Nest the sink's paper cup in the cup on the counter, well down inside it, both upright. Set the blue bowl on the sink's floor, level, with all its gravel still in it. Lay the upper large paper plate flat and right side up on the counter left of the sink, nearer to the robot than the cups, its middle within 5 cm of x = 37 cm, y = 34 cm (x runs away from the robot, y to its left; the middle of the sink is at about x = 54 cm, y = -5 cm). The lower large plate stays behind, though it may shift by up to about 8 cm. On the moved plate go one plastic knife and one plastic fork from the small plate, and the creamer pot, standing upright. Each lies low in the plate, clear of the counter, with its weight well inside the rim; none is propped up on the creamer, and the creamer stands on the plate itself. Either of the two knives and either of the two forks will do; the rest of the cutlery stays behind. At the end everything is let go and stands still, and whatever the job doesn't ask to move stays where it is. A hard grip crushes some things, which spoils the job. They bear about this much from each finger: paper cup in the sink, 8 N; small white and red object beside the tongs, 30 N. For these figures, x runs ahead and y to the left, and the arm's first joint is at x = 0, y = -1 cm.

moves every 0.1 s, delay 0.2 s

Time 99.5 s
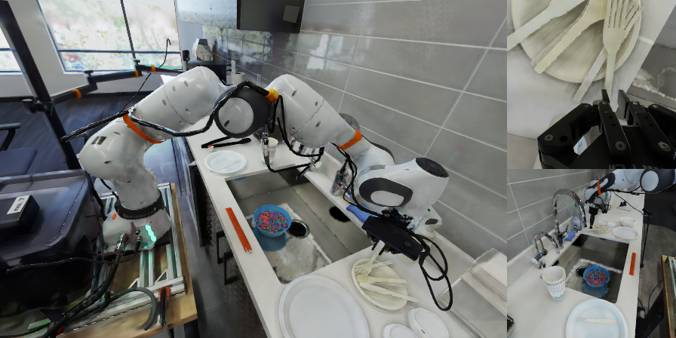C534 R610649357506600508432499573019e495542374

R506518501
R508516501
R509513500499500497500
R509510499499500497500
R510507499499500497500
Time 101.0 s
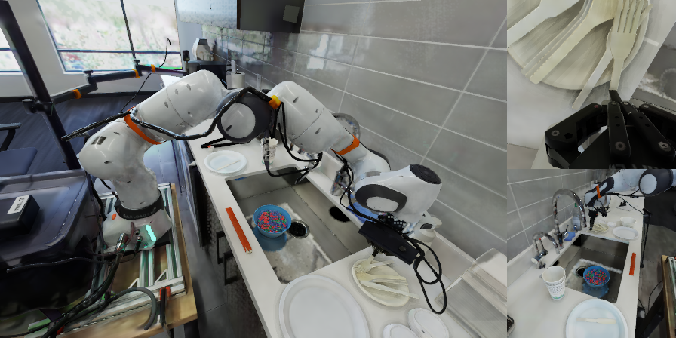C534 R610654357507599507432500573000e496544375

R483463497
R477458497
R475464498
R476473498
R477482499
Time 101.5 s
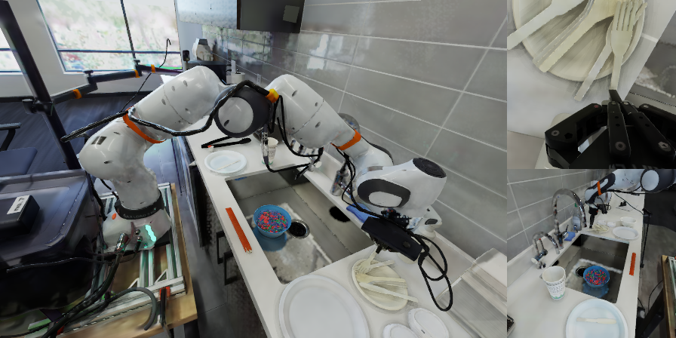C534 R611648357509599507432501574000e495541374

R479488499
R481490500
R483490500
R485490500
R487492500
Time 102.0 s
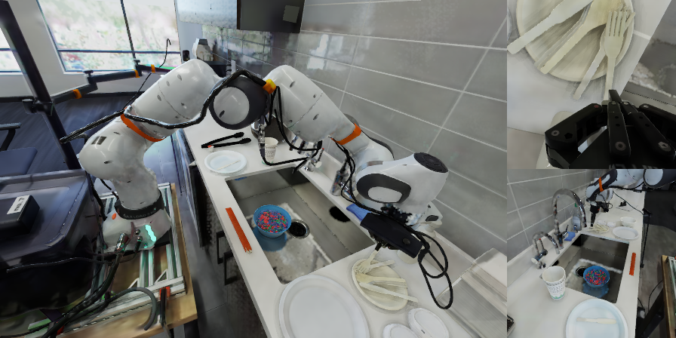C534 R608645357509599508433500574000e493537374

R489497499
R492501499
R496503499
R500504499
R502503499
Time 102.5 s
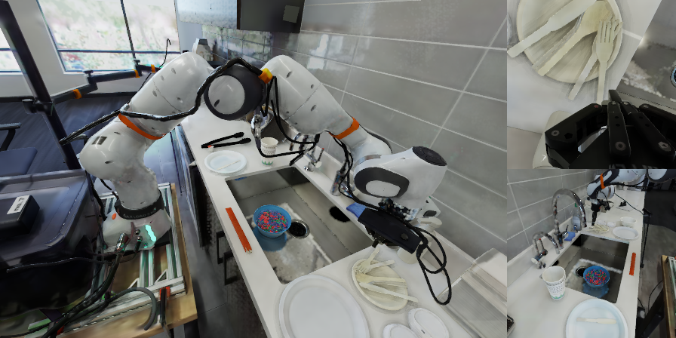C534 R605642357507599507432499573000e491532375

R503501499
R504501499
R504501500
R504501500
R504501500
R504501500
R504501500
R503502500
R503502499
R502502499
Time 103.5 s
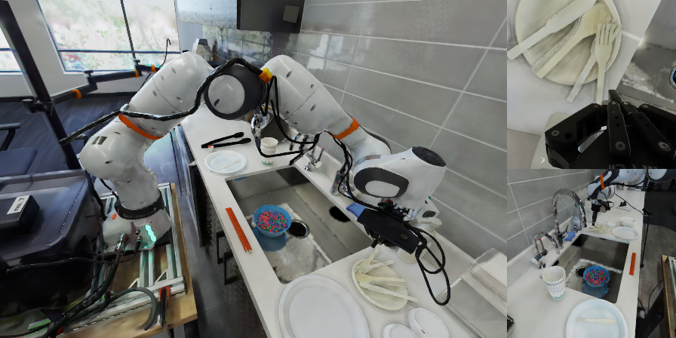C534 R604642357507599507432499573000e491532375

R501502499
hold
hold
hold
hold
